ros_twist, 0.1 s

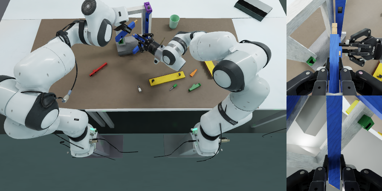R 542 34 206, 66 75 0, -59 52 -62, 20. L 505 88 309, 48 -35 -81, -63 -78 -3, 17. Camera -226 3 1034, 40 0 -92, -1 -100 0

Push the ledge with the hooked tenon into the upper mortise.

right_twist: {linear: {x: 0.000, y: 0.000, z: 0.000}, angular: {x: 0.00, y: 0.00, z: 0.00}}
right_gripper: {position: 0.000}
left_twist: {linear: {x: 0.031, y: -0.082, z: -0.022}, angular: {x: 0.04, y: 0.02, z: -0.01}}
left_gripper: {position: 0.000}
